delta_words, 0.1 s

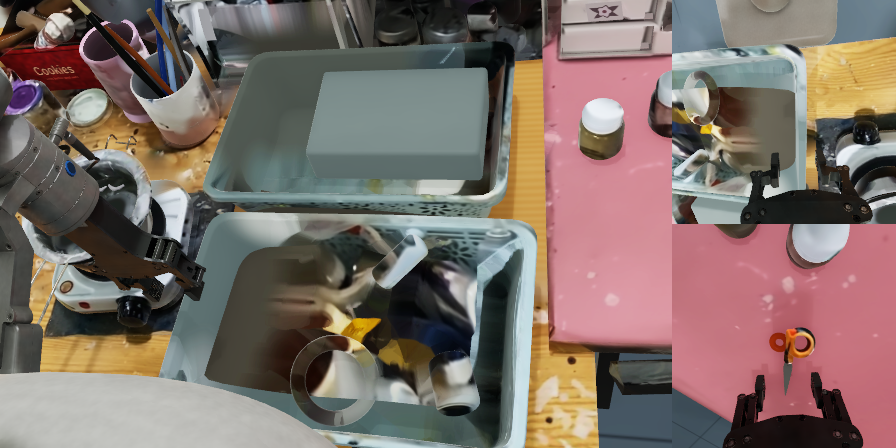R 253 629 393, -6 99 9, 80 -1 60, 49. L -296 587 335, 20 98 -4, -96 21 18, 40. Camera 688, -19 82 53, 97 23 0

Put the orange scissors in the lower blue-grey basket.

R left 1 down 16 away 3 cw 3 close 16 L right 0 close 1
